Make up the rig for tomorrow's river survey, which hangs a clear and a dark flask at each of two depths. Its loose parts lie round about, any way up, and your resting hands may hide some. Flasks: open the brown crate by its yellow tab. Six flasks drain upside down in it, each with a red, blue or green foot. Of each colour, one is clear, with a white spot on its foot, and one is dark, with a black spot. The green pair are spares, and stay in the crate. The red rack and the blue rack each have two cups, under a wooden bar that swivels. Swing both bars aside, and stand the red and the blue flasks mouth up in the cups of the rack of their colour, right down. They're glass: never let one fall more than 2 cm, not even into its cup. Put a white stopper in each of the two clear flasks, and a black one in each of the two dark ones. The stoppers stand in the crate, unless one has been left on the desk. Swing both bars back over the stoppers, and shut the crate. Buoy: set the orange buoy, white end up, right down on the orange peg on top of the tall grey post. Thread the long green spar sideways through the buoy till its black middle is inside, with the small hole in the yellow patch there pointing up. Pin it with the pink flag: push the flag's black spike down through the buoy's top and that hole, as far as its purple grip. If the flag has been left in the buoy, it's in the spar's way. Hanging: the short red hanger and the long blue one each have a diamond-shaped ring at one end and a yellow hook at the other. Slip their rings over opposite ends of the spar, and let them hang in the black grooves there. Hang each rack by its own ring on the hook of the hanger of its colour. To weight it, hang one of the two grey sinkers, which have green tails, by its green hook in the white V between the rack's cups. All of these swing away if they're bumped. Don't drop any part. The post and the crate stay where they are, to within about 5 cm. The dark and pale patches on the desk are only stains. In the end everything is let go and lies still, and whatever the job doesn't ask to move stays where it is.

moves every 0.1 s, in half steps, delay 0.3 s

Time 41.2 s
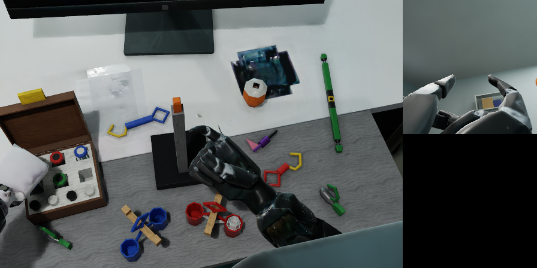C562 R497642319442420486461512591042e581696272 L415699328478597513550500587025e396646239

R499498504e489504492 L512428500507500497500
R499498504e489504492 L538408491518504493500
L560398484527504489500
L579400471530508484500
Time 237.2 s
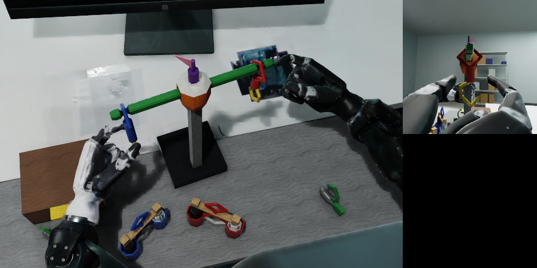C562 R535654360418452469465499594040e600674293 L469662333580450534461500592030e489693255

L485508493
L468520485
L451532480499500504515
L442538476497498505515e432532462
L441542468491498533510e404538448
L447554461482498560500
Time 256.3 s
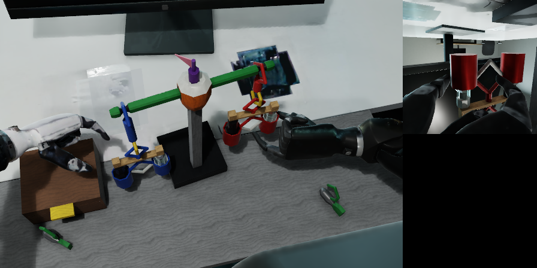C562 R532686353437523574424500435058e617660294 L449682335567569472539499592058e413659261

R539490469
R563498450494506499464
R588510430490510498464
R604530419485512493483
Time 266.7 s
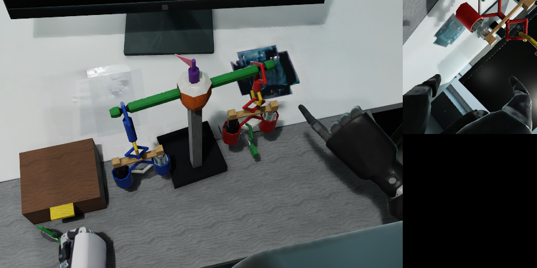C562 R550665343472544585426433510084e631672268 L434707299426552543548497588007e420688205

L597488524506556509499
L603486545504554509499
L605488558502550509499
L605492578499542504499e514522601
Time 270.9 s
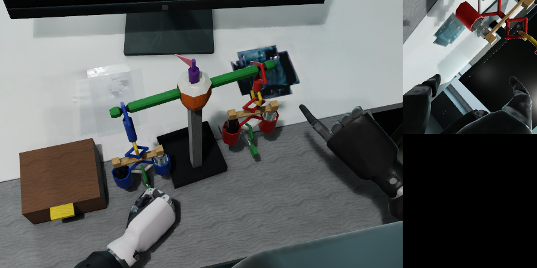C562 R551665343472543586426433509084e629676266 L473710327477548584596499527007e418683236

hold
L498500500500500500538
L498500500500500500538
L498500500500500500523
L500500500500500500505
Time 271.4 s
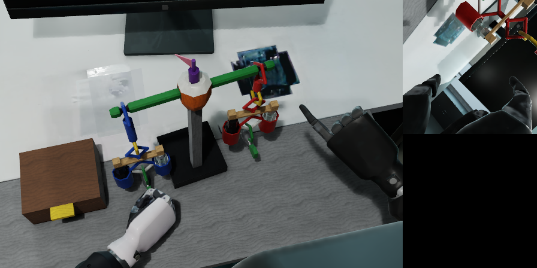C562 R551665343472543586426433509085e629676266 L473710327477548584596499527010e418683235

hold
hold
hold
L504492482
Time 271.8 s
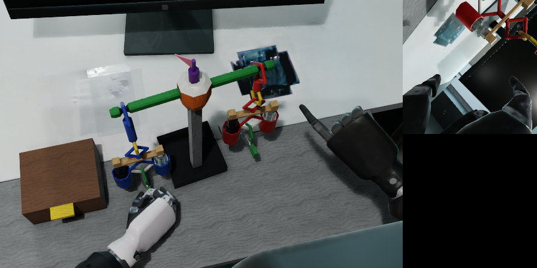C562 R551665343472543586426433509085e629676266 L473710327477548584596499527032e418683235

L507482467
L511474453498498500540
L508472451498498502540
L486450467498488479535
L458432485496476458518
L432424505498468451509
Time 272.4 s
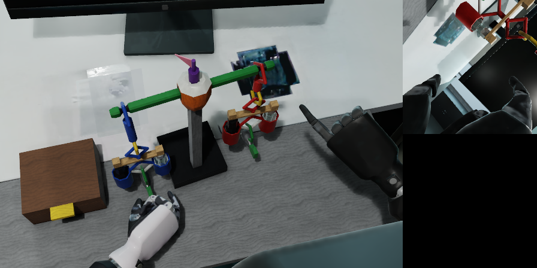C562 R551665343472543586426433509085e629676266 L475706321477548584596498528060e416683232

L422428511500468451500
L414432509502470451500
L409434504504470452500
L405434495507472455500
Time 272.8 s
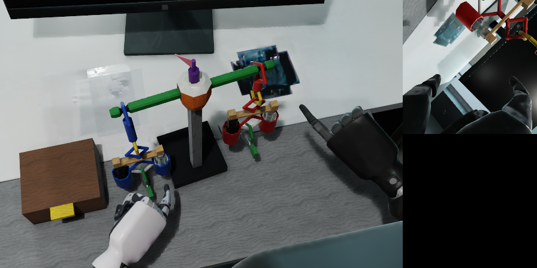C562 R551665343472543586426433509085e629676266 L468694319480557580587473541083e414681226

L404436489509474455500e503508445
L400438480511474457500e512514439
L397440473513474458500
L415450468511478466500
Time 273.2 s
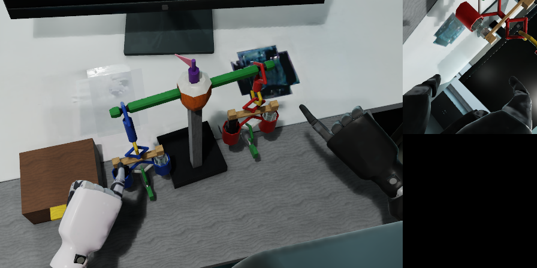C562 R551665343472543586426433509085e629676266 L451681319485561578563446555083e411680218

L425458468509482473500e519516455
L442466472508486479500e528524465
L454472476508488481500
L478488485504494489500
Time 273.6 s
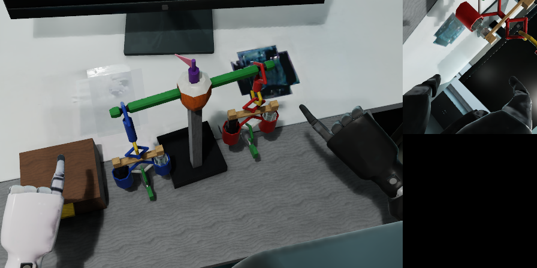C562 R551665343472543586426433509085e629676266 L433670315489559580537428558083e413681209

L491494494
L502500498
hold
hold
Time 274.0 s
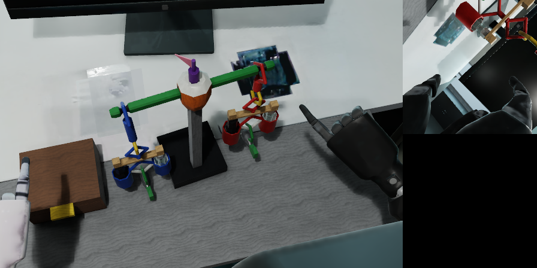C562 R551665343472543586426433509085e629676266 L425666312489557582527423557083e415683204

hold
hold
hold
hold
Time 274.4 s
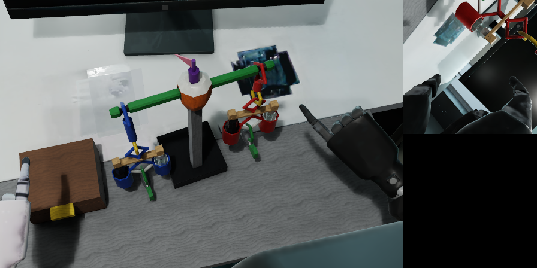C562 R551665343472543586426433509085e629676266 L425666312489557582526422557083e415683204

hold
hold
hold
hold
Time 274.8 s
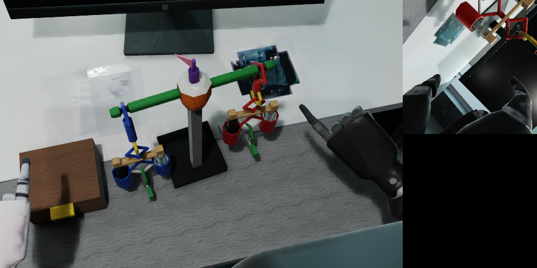C562 R551665343472543586426433509085e629676266 L426666312489556582526422557083e415683204

hold
hold
hold
hold
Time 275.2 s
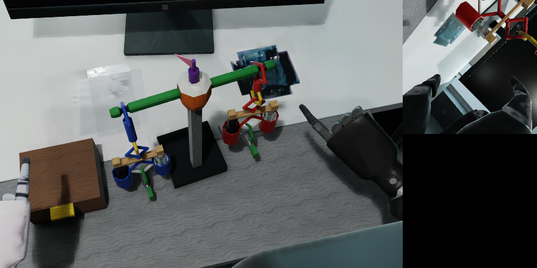C562 R551665343472543586426433509085e629676266 L426666312489556582526422557084e415683204

done
